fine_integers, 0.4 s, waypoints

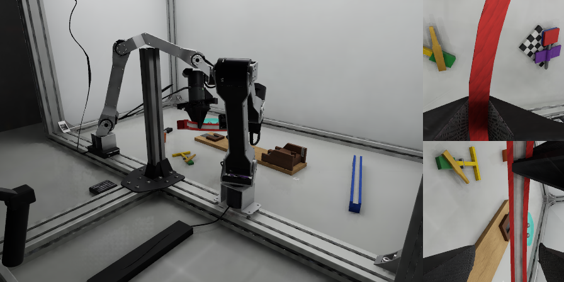R 243 -86 151, 42 79 -45, 33 33 89, 55. L 212 25 142, -28 -29 -91, 15 -95 26, 14. Camera -594 -693 500, 72 59 -36, 63 -78 0
24258,-8553,15076,7783,24077,15400,5547,21243,2463,14211,28182,1579,-4442,1369

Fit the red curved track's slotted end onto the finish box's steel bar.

24265,-8561,15082,7770,24082,15403,5444,19115,613,14448,27693,-366,-4560,0
